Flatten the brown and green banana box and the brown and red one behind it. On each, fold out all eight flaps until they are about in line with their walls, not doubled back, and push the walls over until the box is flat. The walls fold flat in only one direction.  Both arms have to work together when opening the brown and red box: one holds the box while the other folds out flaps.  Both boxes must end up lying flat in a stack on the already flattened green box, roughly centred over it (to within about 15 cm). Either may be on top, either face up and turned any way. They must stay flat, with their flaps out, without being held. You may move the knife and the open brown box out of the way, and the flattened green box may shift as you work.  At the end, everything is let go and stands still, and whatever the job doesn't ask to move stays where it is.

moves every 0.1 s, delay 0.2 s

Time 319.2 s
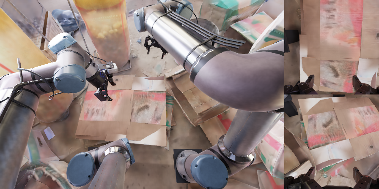C565 R511641381490596475408500540088 L453639317529595491508507599088

hold
hold
hold
hold
hold
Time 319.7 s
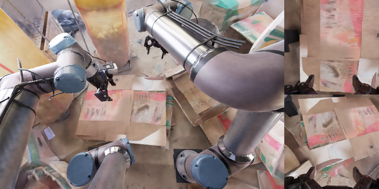C565 R511641381490596475408500540088 L454639317530595491508507599088

done
